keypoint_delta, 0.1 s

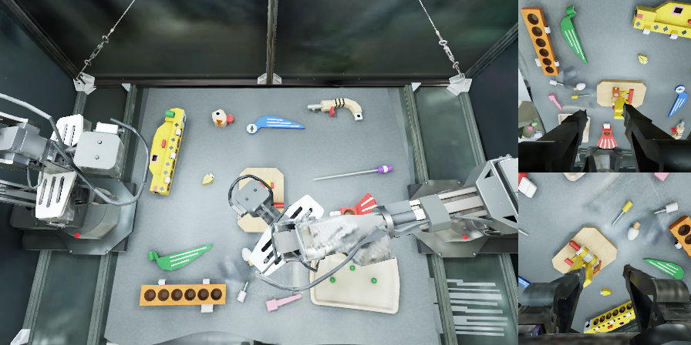R 35 619 76, -15 97 17, -70 2 -72, 43. L -253 492 142, 32 95 -2, -1 3 100, 33. Camera 828, 0 95 32, 100 0 0

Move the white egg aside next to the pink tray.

R500500500504500504497501497 L509507501498500509497502500
